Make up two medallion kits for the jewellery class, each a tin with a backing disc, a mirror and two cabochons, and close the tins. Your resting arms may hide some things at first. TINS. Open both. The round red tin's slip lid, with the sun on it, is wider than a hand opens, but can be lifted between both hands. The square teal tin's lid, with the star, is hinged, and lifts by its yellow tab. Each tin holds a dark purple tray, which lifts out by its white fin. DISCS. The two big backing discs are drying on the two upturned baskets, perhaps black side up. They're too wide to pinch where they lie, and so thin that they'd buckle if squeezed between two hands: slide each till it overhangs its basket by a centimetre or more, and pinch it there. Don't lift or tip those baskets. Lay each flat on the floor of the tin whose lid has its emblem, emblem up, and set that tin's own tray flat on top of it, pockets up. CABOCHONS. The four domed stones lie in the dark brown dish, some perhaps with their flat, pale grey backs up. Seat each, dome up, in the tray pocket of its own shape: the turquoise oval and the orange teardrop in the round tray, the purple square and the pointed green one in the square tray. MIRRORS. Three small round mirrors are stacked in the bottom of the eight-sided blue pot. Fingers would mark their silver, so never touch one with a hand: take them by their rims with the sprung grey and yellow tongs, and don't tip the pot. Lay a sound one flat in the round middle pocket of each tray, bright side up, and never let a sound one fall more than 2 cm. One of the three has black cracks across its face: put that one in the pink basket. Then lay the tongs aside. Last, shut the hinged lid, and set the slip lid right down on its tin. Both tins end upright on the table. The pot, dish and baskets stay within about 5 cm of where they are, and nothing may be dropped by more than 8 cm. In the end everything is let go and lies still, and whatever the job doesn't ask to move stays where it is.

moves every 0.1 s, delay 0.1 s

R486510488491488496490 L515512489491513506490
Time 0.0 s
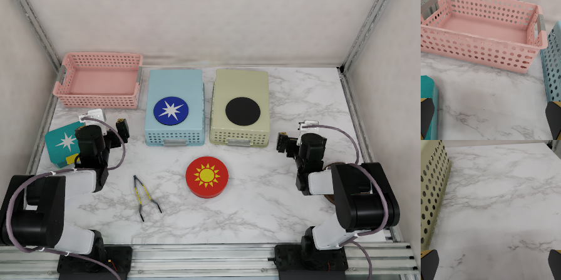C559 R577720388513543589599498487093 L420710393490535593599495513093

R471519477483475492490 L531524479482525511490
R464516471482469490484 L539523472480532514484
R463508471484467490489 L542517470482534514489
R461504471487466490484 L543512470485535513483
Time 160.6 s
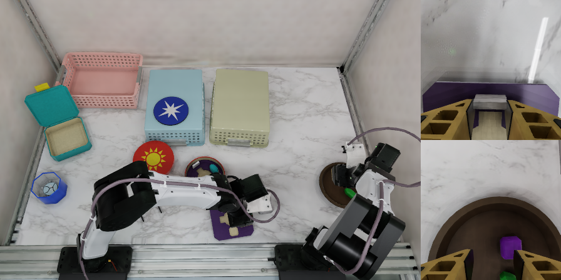C559 R608723355509585553599490500035 L534739322537593502511497401025

L506499502500500500517
L506499502500500500515
L504499501
L502500500
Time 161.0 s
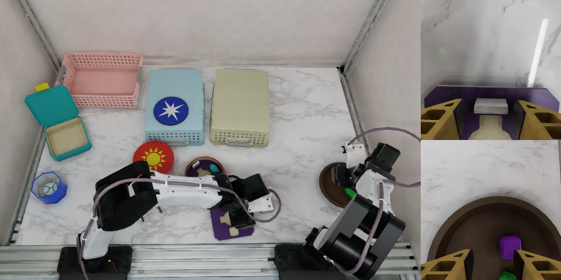C559 R608723355509585552599489500035 L535738323537593502511498401041

hold
L499496499500500500500
L498491499500500499500
L498485499501500498500
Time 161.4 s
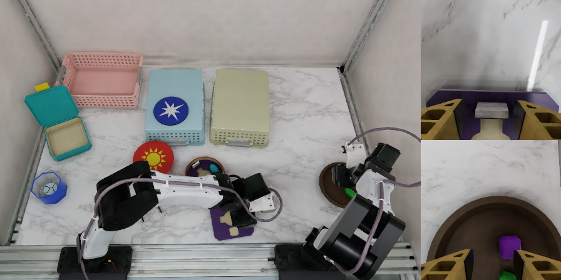C559 R608723355509585552599489500035 L536738323538592502511498401041

L498479499501500496500
L497474499502501495500
L497468499503503494500
L493466518508507496500
L488470538512511499500
L483474553514512502500
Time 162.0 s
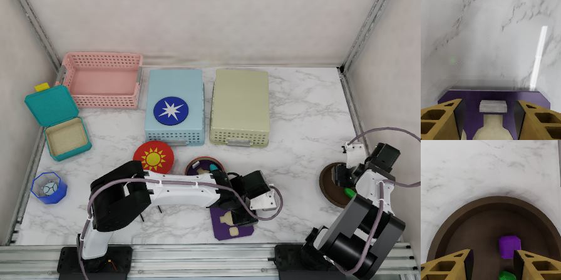C559 R608723355509585552599489500035 L537733325542591504508500400041

L480473564515510503500
L478473562515511504496
L475476556514512505500
L471479553513512507495
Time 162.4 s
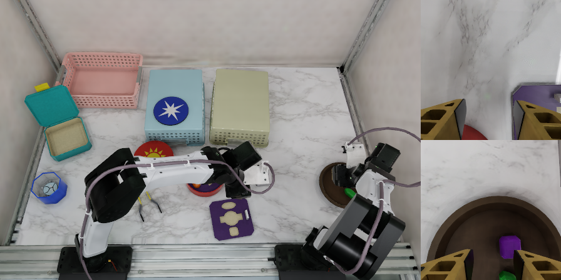C559 R608723355509585552599489500035 L533727345542590514503514401039

L468481553513511508500
L465482553512511509500
L463484551512511510500
L460486550511511511500
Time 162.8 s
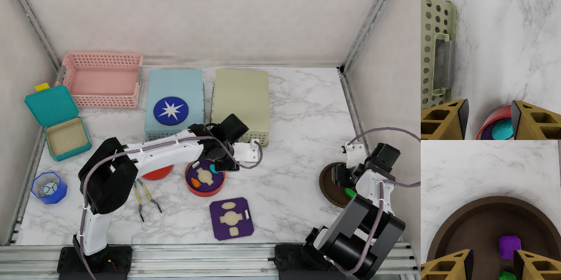C559 R608723355509585552599489500035 L525721365539589523496526404036

L458489548510511512500
L455491546509510513495
L453492544509510513494
L450492541508510514500
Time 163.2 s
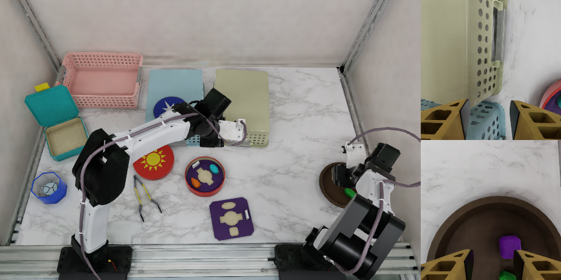C559 R608723355509585552599489500035 L513715383535588532489537408032

L449491540508510514500
L447490538507510515500
L445491536506510515500
L443491533505510516500
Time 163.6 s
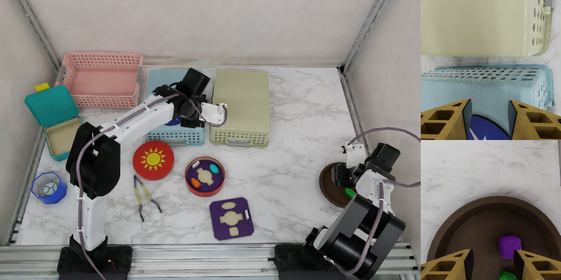C559 R608723355509585552599489500035 L497711398527588539481545413030

L442491531505509515500
L445495526503506513500
L450499522502504511500
L468505511500503508500
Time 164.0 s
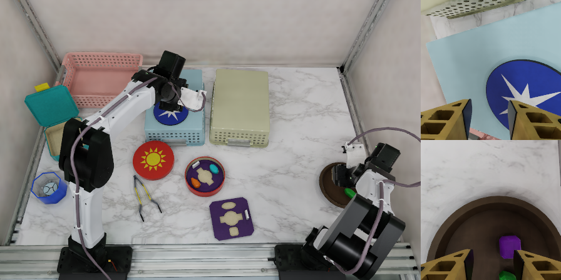C559 R608723355509585552599489500035 L480707411519587545474549417030

L483510501498502505500
L494509495497503503500
L498508494497503502500
L498508494497502502500
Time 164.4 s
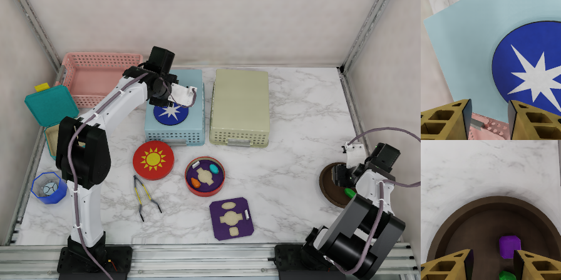C559 R608723355509585552599489500035 L473707414516587547473549417030

L498508494497502502500
L498508494497502502500
L498508494497502502500
L498508494497502502500
L498508494497502502500
L498507494497501501500
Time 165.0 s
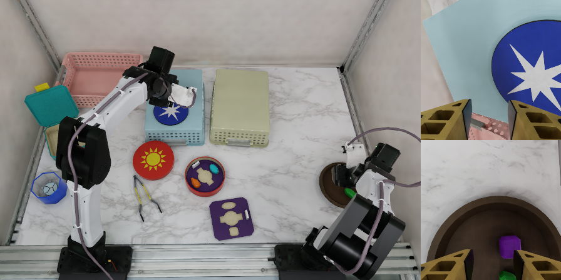C559 R608723355509585552599489500035 L473707414515587546471549418030

L499506495
L499505496
L500502498
hold
